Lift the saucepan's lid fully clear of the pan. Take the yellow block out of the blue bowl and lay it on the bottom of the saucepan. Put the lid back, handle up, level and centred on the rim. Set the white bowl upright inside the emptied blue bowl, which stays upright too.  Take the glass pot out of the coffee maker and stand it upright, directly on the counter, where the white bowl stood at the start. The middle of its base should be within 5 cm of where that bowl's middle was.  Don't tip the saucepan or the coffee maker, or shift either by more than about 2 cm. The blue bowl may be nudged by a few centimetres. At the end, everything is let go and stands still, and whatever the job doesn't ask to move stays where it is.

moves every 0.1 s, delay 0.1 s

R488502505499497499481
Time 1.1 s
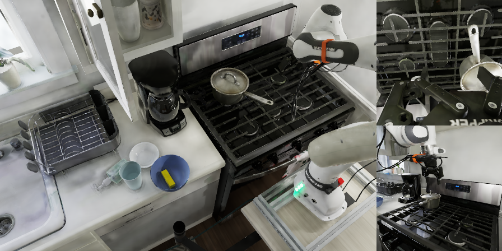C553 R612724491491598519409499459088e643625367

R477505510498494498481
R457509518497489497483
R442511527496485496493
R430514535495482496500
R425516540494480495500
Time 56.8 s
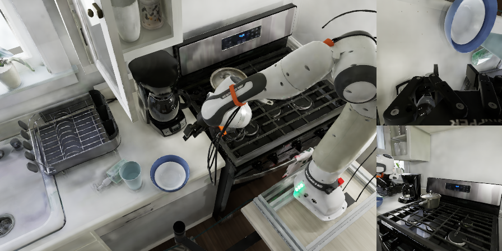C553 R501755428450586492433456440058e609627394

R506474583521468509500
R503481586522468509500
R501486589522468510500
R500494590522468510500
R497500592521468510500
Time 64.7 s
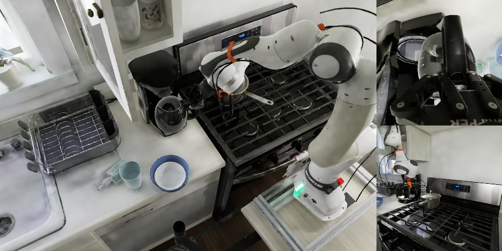C553 R499755465435576489513497401029e606633415

R523458448504499499490
R511444452504499500490
R493436458503500502490
R479434461503501503490
R464446467503501502490
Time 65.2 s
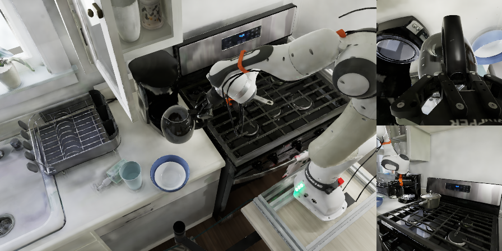C553 R505747447438578489514497401029e612626396

R454459471
R446471479
R437477486502501502490
R430480490502501503490
R426482492501501504490
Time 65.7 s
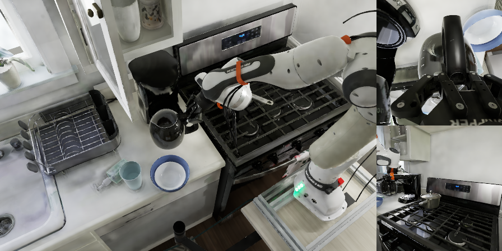C553 R493738434439579490515499401029e613625390

R429484494500502505490
R434484496500502505490
R449484500501502505490
R462483504501502504490
R473482508502502504490
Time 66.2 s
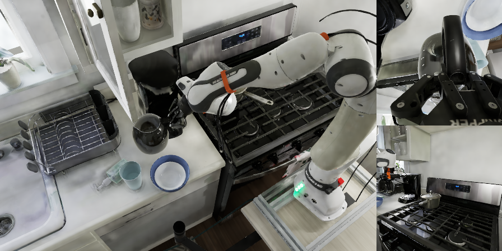C553 R478738429439579489515498401029e605629399

R479481509502502504490
R480480509502502504490
R481480507503501504490
R483482505502501504490
R489489503
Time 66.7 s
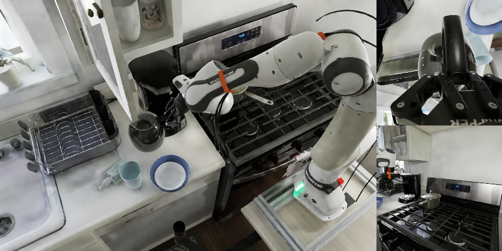C553 R473736430438578490514499401029e604629401

R495496502
hold
R501502501
hold
hold
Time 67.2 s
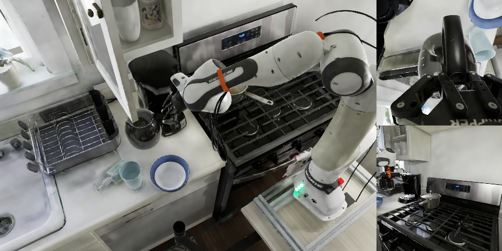C553 R471734431436577491513500401029e603630402

hold
hold
R501512499
R501524499
R501538499
R501547498
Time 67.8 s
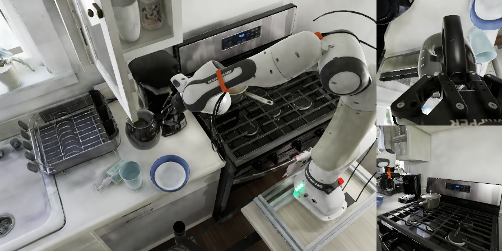C553 R471737431436576492513500401029e602631403

R501551498
R500550498
R498547500
R496544501
R495539502
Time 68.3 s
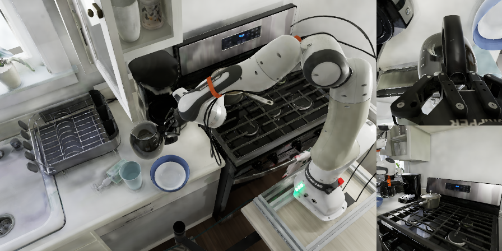C553 R472756431438578493513501401029e595638415

R494534501
R494525501
R494517500
R494510499
R494507498
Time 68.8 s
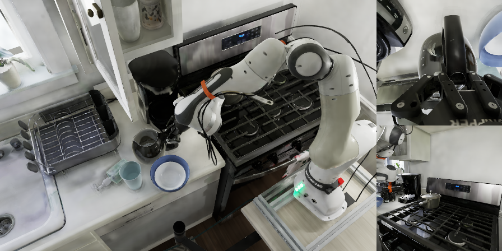C553 R472768432438578493512500401029e591649428

R497505497
R500505496
R502505496
R503505496
R503505496
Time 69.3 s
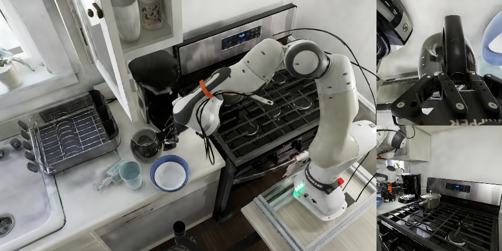C553 R470769432436577493511500401029e590652431

R503505496
R503505496
R503505496
R503505496
R503505496
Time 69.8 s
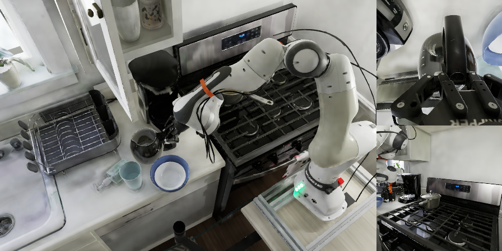C553 R470769432436576492513500401029e591652432

R503504496
R503504496
R503504496
R503504496500499499522
R503504496500499499522
R503504496500499499522
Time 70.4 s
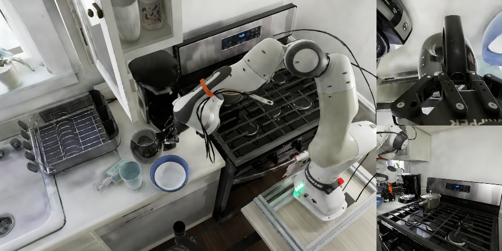C553 R470769432436576492513500401029e591653433

R502502499500500499514
R499496503501500500506
R498492505
R498492505
R498493505
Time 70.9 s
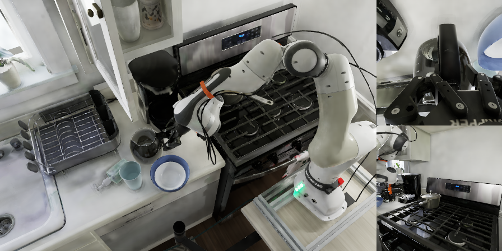C553 R471771430437577490514499401051e591654433

R498494504
R499496502
R499498499
hold
R509488499
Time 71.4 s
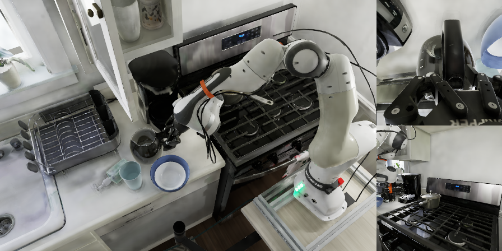C553 R471770431436577492514501401051e591652431

R519476501
R530457503499501500537
R540443503499501499537
R540443501500501499535
R539449499501500498526
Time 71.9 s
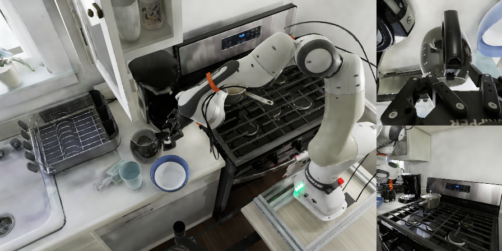C553 R474758433435575490514499401066e597643425

R532469496501500497517
R524487495501500497508
R518500496
R513506496
R509507498
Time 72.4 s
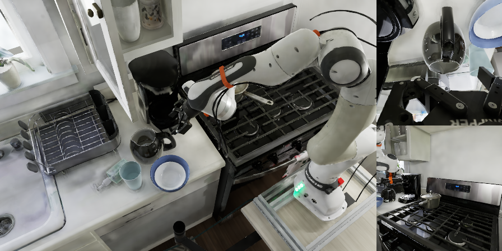C553 R481746433436576492514501401088e605632410

R507505498
R504503499
R502501498
hold
hold
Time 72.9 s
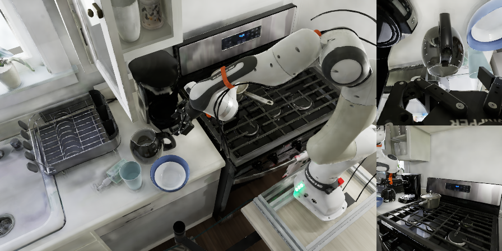C553 R483748433437577491513499401088e606631410

hold
hold
hold
hold
hold
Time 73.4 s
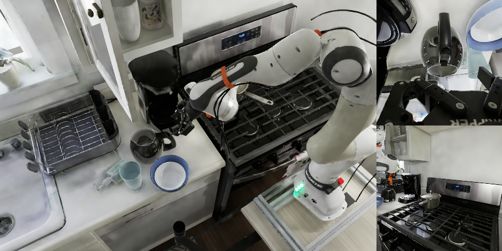C553 R483748432437577491514500401088e606631410

hold
hold
hold
hold
hold
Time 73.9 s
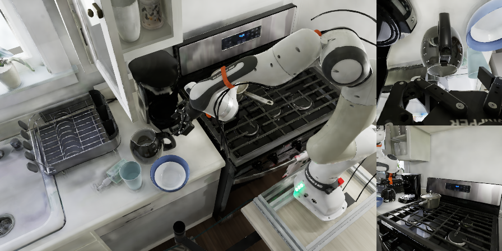C553 R483748432437577491514500401088e606631410

hold
hold
hold
hold
hold
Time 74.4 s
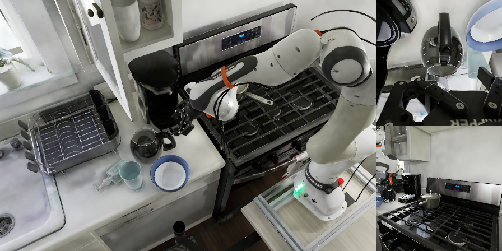C553 R483748432437577491514500401088e606631410

done
